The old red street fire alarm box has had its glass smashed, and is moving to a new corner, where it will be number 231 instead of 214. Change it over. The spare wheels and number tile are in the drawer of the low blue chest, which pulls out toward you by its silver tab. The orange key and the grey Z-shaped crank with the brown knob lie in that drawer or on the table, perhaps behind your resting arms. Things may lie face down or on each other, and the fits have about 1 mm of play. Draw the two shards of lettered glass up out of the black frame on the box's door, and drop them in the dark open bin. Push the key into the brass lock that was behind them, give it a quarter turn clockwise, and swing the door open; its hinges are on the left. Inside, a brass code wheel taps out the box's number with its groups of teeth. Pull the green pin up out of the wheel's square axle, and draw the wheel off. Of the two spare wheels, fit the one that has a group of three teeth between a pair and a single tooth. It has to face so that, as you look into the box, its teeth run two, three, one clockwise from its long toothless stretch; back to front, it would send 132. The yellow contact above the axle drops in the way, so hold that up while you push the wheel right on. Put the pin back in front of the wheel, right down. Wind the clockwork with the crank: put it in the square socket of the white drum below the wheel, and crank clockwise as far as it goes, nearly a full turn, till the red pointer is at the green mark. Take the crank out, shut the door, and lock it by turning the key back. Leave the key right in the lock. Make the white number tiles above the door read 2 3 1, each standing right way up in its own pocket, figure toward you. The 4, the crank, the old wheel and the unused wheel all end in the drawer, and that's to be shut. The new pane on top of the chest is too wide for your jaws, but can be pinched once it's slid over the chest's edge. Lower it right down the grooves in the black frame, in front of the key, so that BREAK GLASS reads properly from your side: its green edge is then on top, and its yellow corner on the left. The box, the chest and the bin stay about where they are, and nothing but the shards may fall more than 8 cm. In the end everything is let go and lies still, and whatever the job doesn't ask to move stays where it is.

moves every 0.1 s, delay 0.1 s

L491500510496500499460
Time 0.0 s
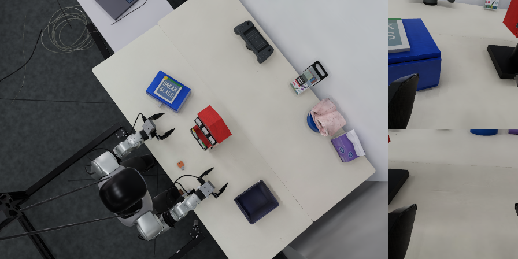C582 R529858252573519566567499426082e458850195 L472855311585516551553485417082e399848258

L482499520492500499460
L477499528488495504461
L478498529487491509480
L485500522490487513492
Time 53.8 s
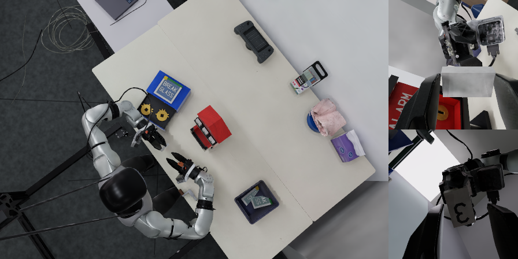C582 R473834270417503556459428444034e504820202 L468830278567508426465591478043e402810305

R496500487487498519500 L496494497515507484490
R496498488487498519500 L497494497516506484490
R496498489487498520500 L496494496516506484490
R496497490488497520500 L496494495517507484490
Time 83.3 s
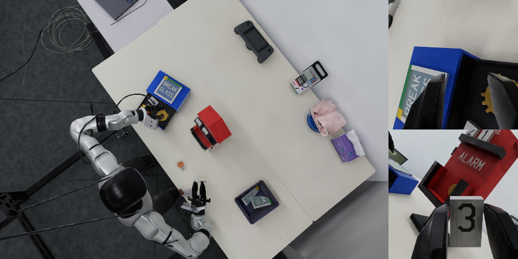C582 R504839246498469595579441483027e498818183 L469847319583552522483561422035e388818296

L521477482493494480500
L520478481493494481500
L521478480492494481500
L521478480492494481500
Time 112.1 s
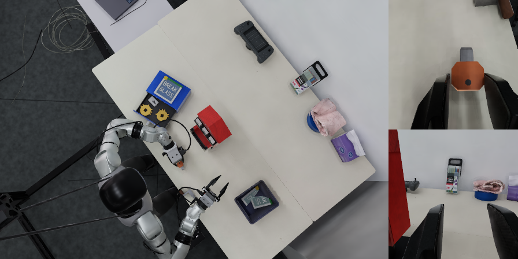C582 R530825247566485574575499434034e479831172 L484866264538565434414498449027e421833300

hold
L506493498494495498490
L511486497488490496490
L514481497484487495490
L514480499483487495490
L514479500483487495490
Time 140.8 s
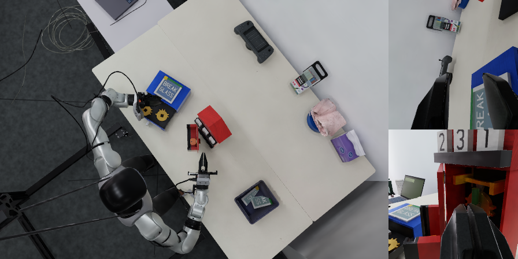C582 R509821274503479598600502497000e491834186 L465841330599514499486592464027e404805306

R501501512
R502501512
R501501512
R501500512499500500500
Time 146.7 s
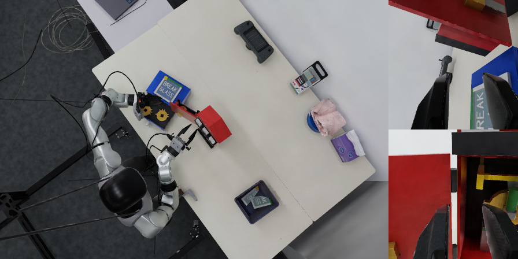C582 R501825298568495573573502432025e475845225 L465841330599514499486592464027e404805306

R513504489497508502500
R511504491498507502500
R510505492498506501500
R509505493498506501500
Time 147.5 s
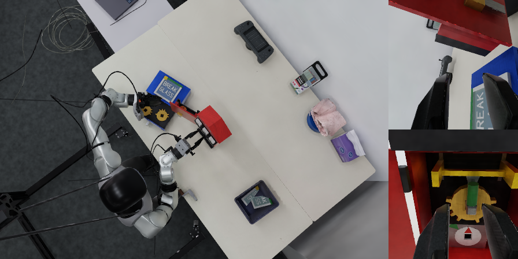C582 R508825293578499562562500422025e474845225 L465841330599514499486592464027e404805306

R505504496499504501500
R502504498
R501505499
R500504499
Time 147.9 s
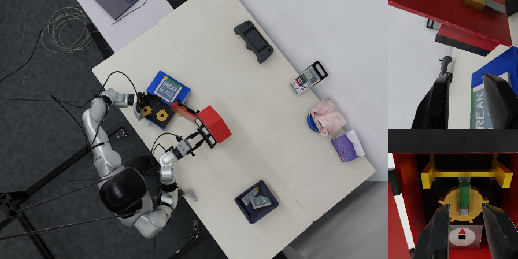C582 R509825292580500560560501420025e474845225 L465841330599514499486592464027e404805306

R500504499
R501504500
R500503500
R500502500
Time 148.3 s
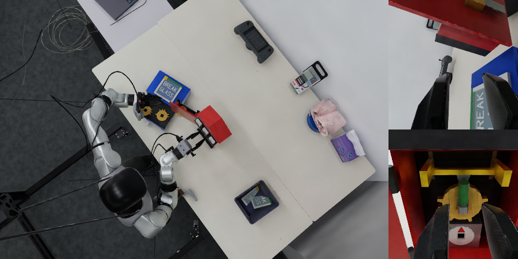C582 R509826292580500559559500420025e474845225 L465841330599514499486592464027e404805306

hold
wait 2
R505501504
R510502507
R511502507
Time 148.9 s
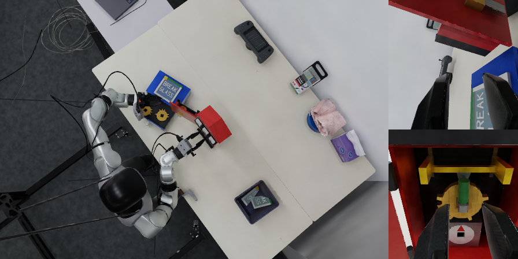C582 R510827293580501559559500420025e474844226 L465841330599514499486592464027e404805306

R511501506
R510500506
R509500506
R506500503
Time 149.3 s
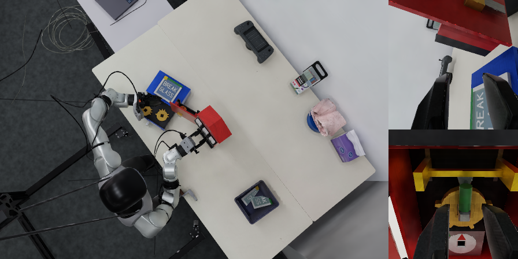C582 R513827295581500559559500419025e475843227 L465841330599514499486592464027e404805306

R506500503
R507499504
R508499505
R507499505
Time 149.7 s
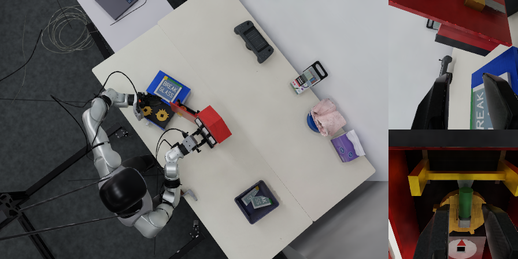C582 R515827296581500559559500419025e476843228 L465841330599514499486592464027e404805306

R505500503
R503500502
hold
hold
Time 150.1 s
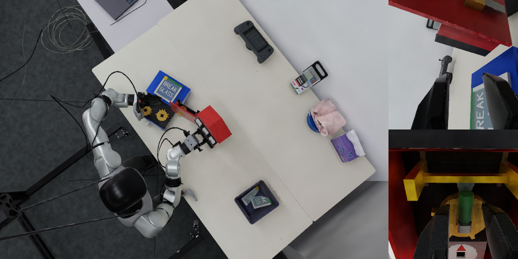C582 R516828297581501559559499419025e477842228 L465841330599514499486592464027e404805306

R501498501
R501498501
hold
hold
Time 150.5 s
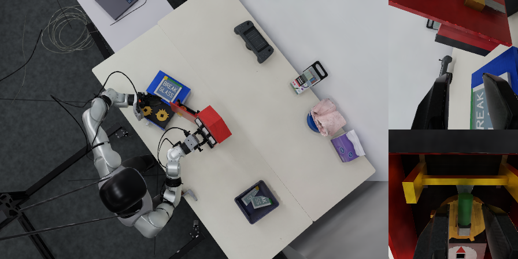C582 R516827297581500559559500419025e477842228 L465841330599514499486592464027e404805306

R500500500500499500475
R500500500500500500475
R500499500500500500489
R500500500500500500491
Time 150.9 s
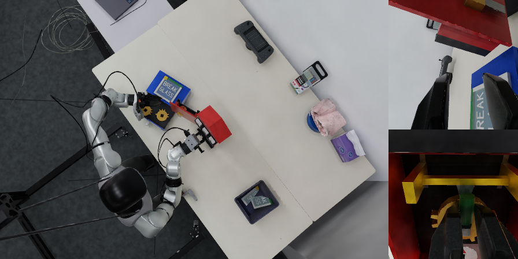C582 R517827297580500559559500420010e477842228 L465841330599514499486592464027e404805306

R499500500501500500491
R499500500500500501491
hold
hold
hold
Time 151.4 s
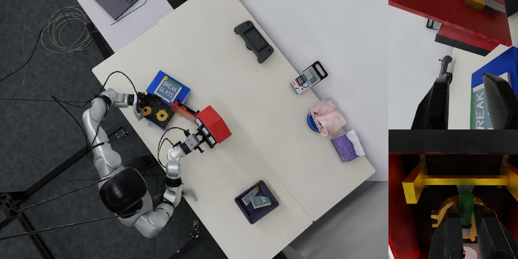C582 R517827297581501559559500419010e477842228 L465841330599514499486592464027e404805306

hold
R500494500
R500489500
R500486500
R500486499
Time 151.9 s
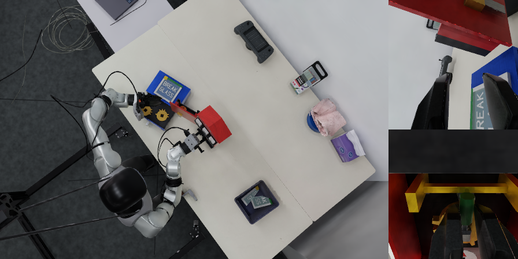C582 R516824297580500559559500420010e477841229 L465841330599514499486592464027e404805306

R496491496
R492496494
R490499493
R490500494
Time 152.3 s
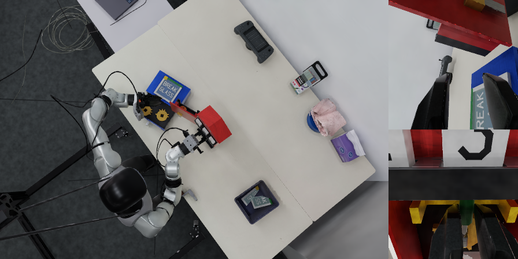C582 R515821295581501559559501419010e477841230 L465841330599514499486592464027e404805306

R491500495
R492500496
R492501496
R492501495
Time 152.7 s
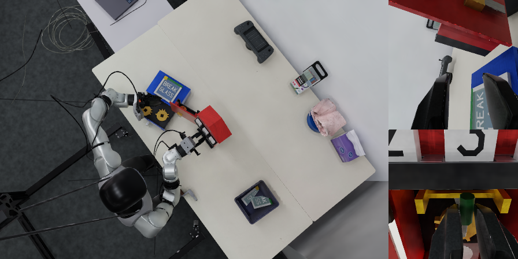C582 R512821293581500559559501419010e476842229 L465841330599514499486592464027e404805306

R494501496
R496501499
R498501500
R499502500
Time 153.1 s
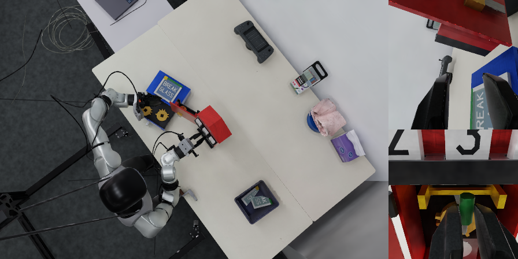C582 R511821292581500559559501419010e475843228 L465841330599514499486592464027e404805306

R499502500
R499502500
R499502500
hold
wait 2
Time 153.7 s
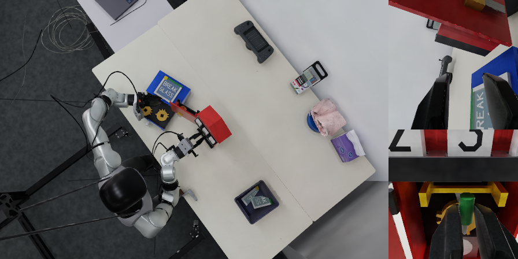C582 R510821292580501559559500420010e475843228 L465841330599514499486592464027e404805306

hold
L505501489500502498532
L509503478499503497532
R502504490500499500491 L514503467499505497517
R505507480500497500491 L517502463499505496500
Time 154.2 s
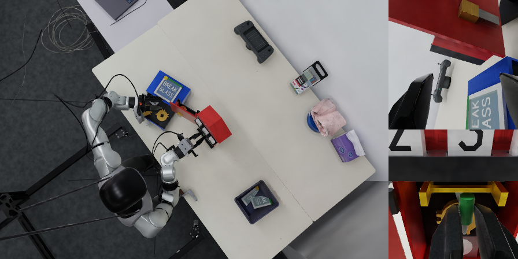C582 R511822291581501559559500419010e475844226 L467842324599513496487592463058e403805306

R504505480501497499491 L515501469500504496500
R504504477502496499491 L516502469499504496500
R506507471501495500491 L518502467499503496500
R506507468502495500491 L519502465498504496500
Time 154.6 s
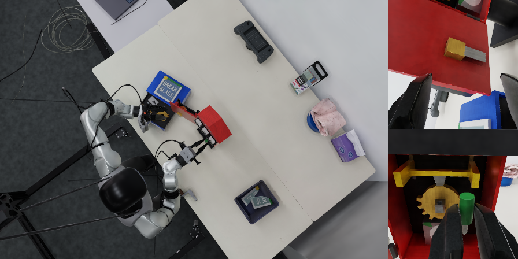C582 R513826282578502562562498422010e476847216 L472843314599509493489592462058e403805306

R505505468503495500491 L521503467496503496500
R507506466503495499491 L523505468495502496500
R508506463502495499491 L525506469493501497500
R508505463503495499491 L527504472492498497500
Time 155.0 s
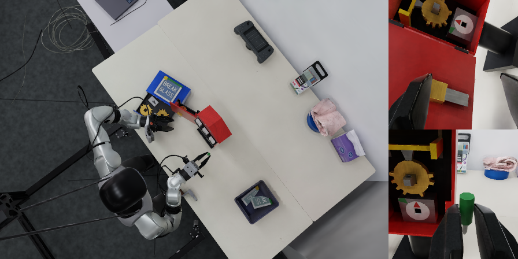C582 R515832269575503567567499425010e475847199 L480846302599504490492590457058e406810307

R509504464503495499491 L528501475490497496500
R510504463503495499491 L528500476489496496500
R510503463504495499491 L527492478490494493500
R511503462504496498491 L526485479491492491500e515524495
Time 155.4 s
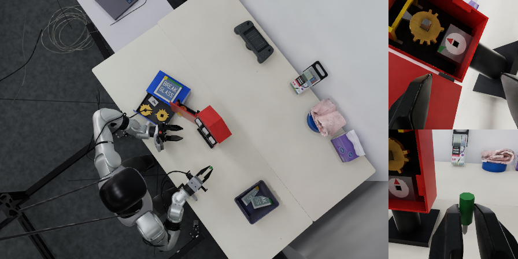C582 R517837256570504572572501430010e471843182 L490847294600499495498584446058e412817307

R511503466503497498491 L523481482493492490500e514522494
R511503467502497497491 L526475487495490489500
R511503468501497497491 L528470490496489487500
R509502476501498498491 L521475493497491490500
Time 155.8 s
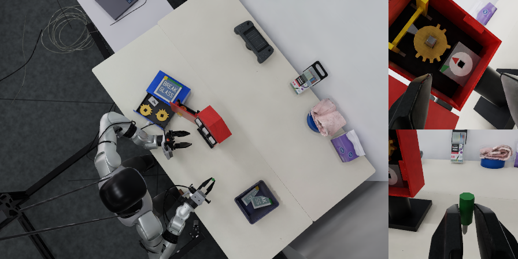C582 R520840244566503575575502434011e465838173 L499842289599489508514579440058e418825304

R507498487 L519479501498490492500
R504497494 L519482506498490492500
R503498496 L519483506498490492500
R502499496 L514486506500492494500
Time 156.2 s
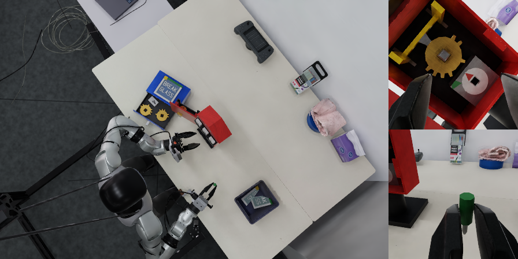C582 R521840242565501576576503435011e464836170 L505838290596483521526575440058e425829302

R502499496 L511488506500494495500
R502499496 L510489505499495496500
R502499498 L509489505499495495500
L508489504499496495500
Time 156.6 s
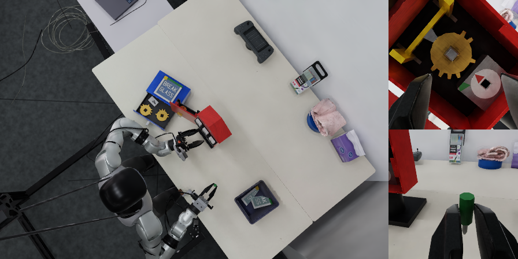C582 R521840242566501575575502434011e464835170 L508837293594481528532575442058e428831300

L508490503499496496500
L508489503499496496500
L508489503499496495500
L506490501500498496500
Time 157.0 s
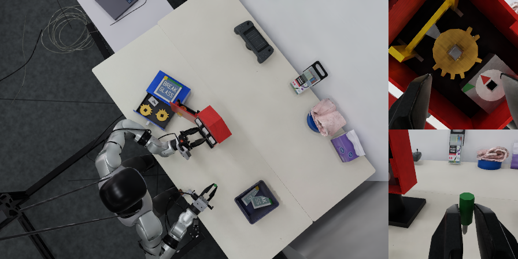C582 R522840241566501575575502434011e464835170 L510837295592481535537573443058e430832299

L504490498500500496500
L503490496500501496500
L502490496500501496500
L502490495500501496500
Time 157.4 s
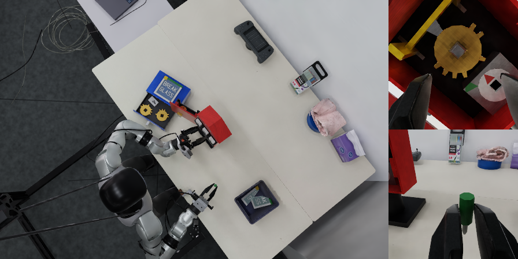C582 R522840241566501575575502434011e464835170 L510837296591480536538573444058e431832298

L502489495500502496500
L502491496500502497500
L501494497
L501497499
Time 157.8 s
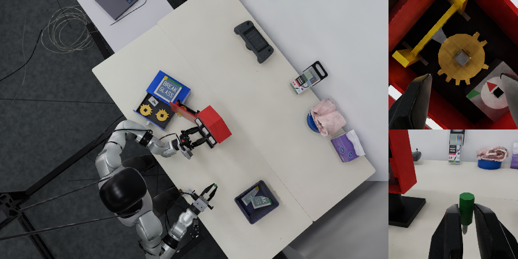C582 R522840241566501575575502434011e464835170 L511835295591478535539572443058e432832298

L501498499
hold
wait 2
L506497502
L510495504500500499500
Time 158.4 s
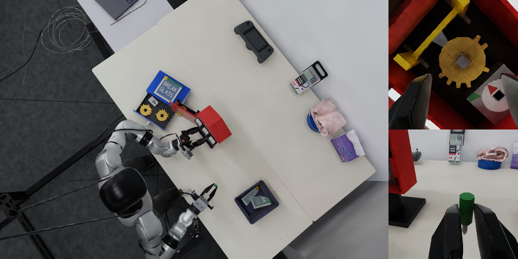C582 R522840241566501575575502434011e464835170 L512834295591477534539572443058e432832298

L509497505
L508500506
L508500505
L509499505
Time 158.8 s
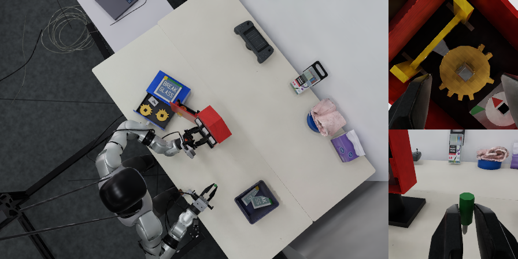C582 R522840241566501575575502434011e464835170 L515832296591476534540572443058e434831298

L505500504
L505501505
L506500505
L507499505
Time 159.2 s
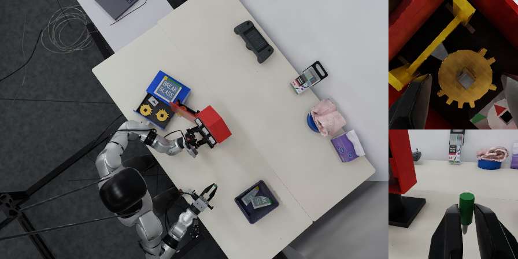C582 R522840241566501575575502434011e464835170 L517832297591476534540572443058e436831297

L507500504
L504501504
L502501503
L500501502
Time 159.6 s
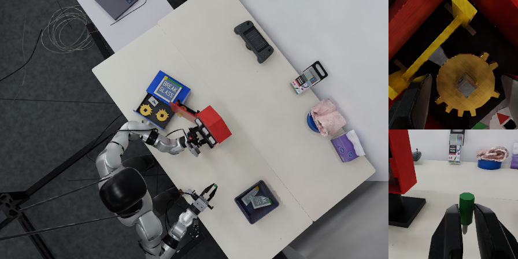C582 R522840241566501575575502434011e464835170 L519832297591476534540571443058e437830297

L500501502
L500501502
L500501502
L500500502
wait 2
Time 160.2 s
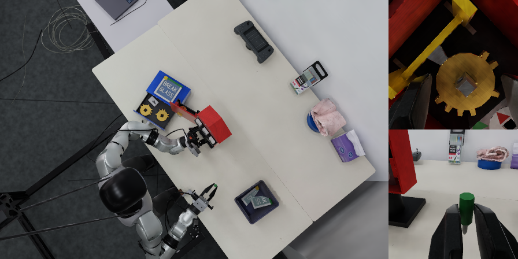C582 R522840241566501575575502434011e464835170 L519832298591477534540571443058e437830297

L500500501500499500477
L500500501500499500477
L500501500500500500486
L500501500500500500486
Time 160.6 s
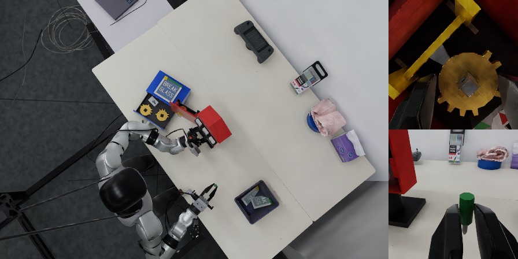C582 R522840241566501575575502434011e464835170 L519831298591476535541571443050e437830297

L500501500500500500486
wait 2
L497501497
L494501495
L491501492
L489501491
L489501491
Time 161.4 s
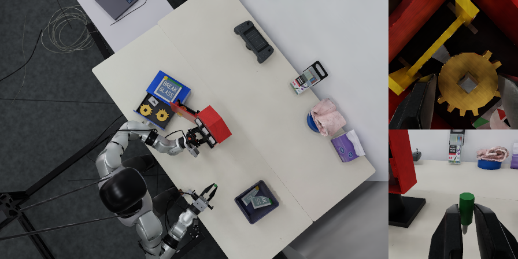C582 R522840241566501575575502434011e464835170 L517831297590476535541571443050e436831297

L489501491
L490501491
L489501490
L490499491
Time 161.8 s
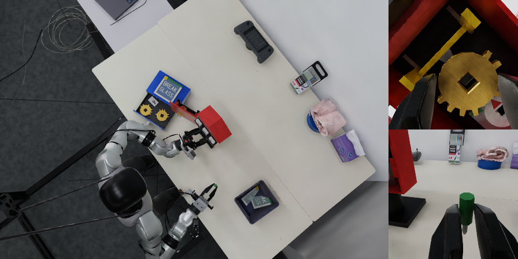C582 R522840241566501575575502434011e464835170 L513832294591478535540572443050e434831298

L491497492
L492497493
L492498494
L492498493
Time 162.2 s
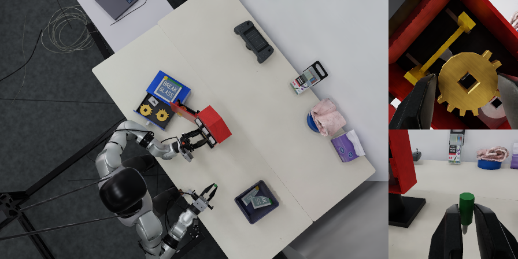C582 R522840241566501575575502434011e464835170 L511832292591478535540572443050e433832298

L492497493
L495497495
L497497497
L498498498
